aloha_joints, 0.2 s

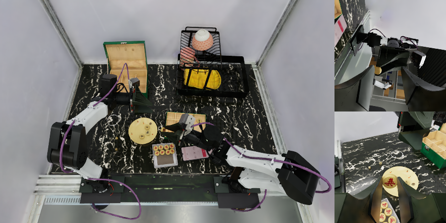R joints 55 63 22 44 -13 1, 178 15 217, 38 92 5, 93 -38 -1, 25. L joints -11 91 56 0 78 -63, 279 81 236, 0 -99 -13, 10 -13 99, 45. Camera -163 -6 950, 51 1 -86, 0 -100 -1
[-0.185, 1.580, 0.984, 0.006, 1.354, -1.093, 0.53, 0.963, 1.098, 0.391, 0.763, -0.219, 0.022, 0.30]

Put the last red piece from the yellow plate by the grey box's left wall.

[-0.035, 1.395, 1.239, -0.661, 0.978, -0.490, 0.54, 1.173, 1.236, 0.706, 0.058, -0.065, -0.293, 0.17]
